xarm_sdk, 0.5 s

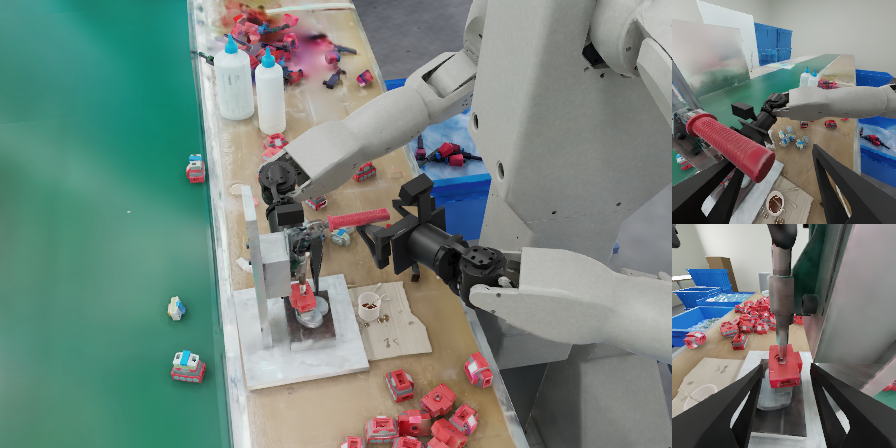R 443 53 97, -3 98 -22, 100 3 0, 54. L 311 42 226, 48 -85 -20, -87 -49 0, 73. Camera 523 835 1027, -13 -70 -71, -98 18 0
right.set_servo_cartesian([443.0, 53.2, 97.3, 179.9, -77.4, 92.0])
right.set_gripper_position(511)
left.set_servo_cartesian([311.0, 42.0, 226.2, 179.2, -78.5, -59.8])
left.set_gripper_position(685)

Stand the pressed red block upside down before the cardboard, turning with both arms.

right.set_servo_cartesian([443.4, 64.8, 95.2, 179.0, -77.4, 92.8])
right.set_gripper_position(373)
left.set_servo_cartesian([322.1, 36.6, 296.3, 180.7, -79.6, -62.2])
left.set_gripper_position(680)
